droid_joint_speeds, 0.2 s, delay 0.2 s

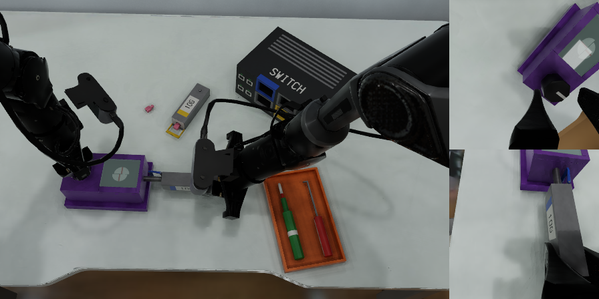R joints 36 139 -64 -71 -25 21, 296 22 39, 10 58 -81, 99 -5 9, 24. L joints -12 117 -53 1 27 38, 309 235 105, 0 -1 -100, -78 -62 1, 49. Camera 1 0 707, 48 -1 -88, 0 -100 1

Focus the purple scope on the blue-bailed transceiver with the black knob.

[0.00, 0.00, -0.01, -0.02, 0.00, 0.02, 1.00, -0.01, 0.10, -0.01, 0.03, -0.09, -0.06, 0.51]
